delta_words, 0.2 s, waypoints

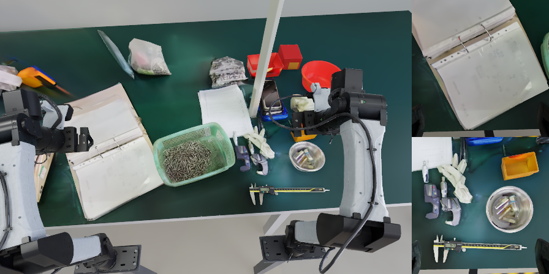R 299 581 431, -4 88 47, 100 1 6, 98. L -403 582 384, -2 88 47, 100 -2 6, 98. Camera 882, -2 82 57, 100 2 0

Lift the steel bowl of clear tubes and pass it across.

R right 7 down 10 away 2 close 10
